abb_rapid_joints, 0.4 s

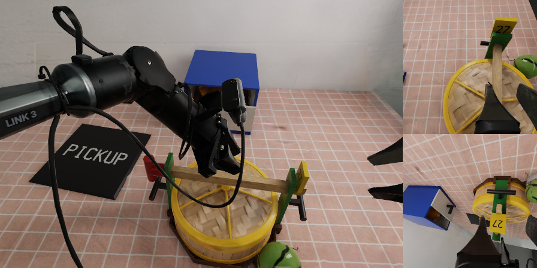R joints -23 66 -51 42 72 73, 250 -255 207, 41 52 -75, -90 37 -23, 55. L joints -31 103 -86 -41 61 78, 302 -31 190, -1 -67 -74, -100 5 -4, 35. Camera 15 33 510, 74 -1 -67, -1 -100 1
T_ROB_R: MoveAbsJ [-23.0,65.8,-50.8,42.3,72.2,73.3], vmax, fine, tool0;
T_ROB_R: g_MoveTo 54.8;
T_ROB_L: MoveAbsJ [-30.7,103.2,-86.3,-41.5,60.9,78.2], vmax, fine, tool0;
T_ROB_L: g_MoveTo 35.4;

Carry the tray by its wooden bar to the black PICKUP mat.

T_ROB_R: g_MoveTo 55.5;
T_ROB_L: MoveAbsJ [-30.8,108.5,-92.9,-39.6,67.7,79.9], vmax, fine, tool0;
T_ROB_L: g_MoveTo 35.8;
